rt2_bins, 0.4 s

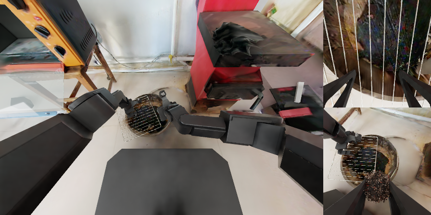R 505 21 318, 57 32 -76, 47 -88 -2, 39. L 597 249 122, 9 -19 -98, -92 -40 -1, 90. Base. Camera 219 26 824, 50 0 -86, 0 -100 0

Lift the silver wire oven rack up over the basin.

0 129 129 128 129 128 128 168 130 129 122 129 126 128 44 128 128 128
